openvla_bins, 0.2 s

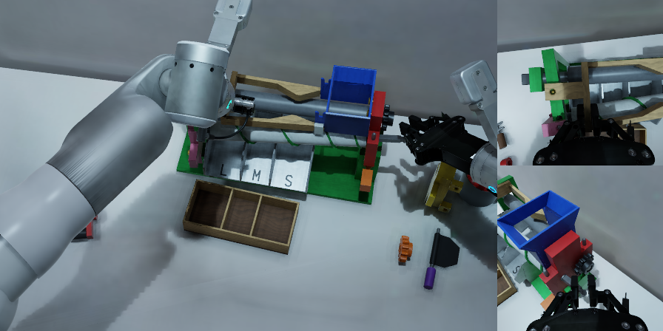R 232 -54 1033, -52 -37 77, 80 -52 29, 11. L -33 -88 1052, 10 0 100, 98 17 -9, 8. Camera 1043, 0 -49 -87

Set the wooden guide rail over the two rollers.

128 128 128 128 128 128 38 128 129 130 128 129 126 0
